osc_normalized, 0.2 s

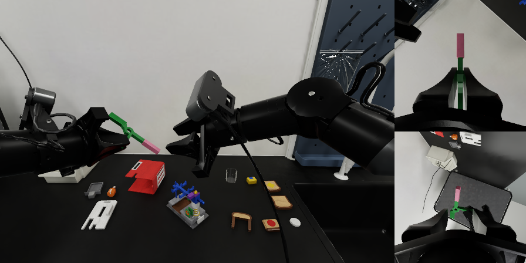R 317 21 381, 36 85 -37, -89 20 -41, 41. L 319 131 372, 81 -55 -21, 23 62 -75, 8. Camera -1 -16 531, 92 0 -39, 0 -100 0

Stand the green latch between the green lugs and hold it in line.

[-0.002, -0.112, -0.048, -0.106, -0.058, -0.083, 0.04, 0.050, -0.079, -0.100, -0.150, 0.174, 0.000, 1.00]
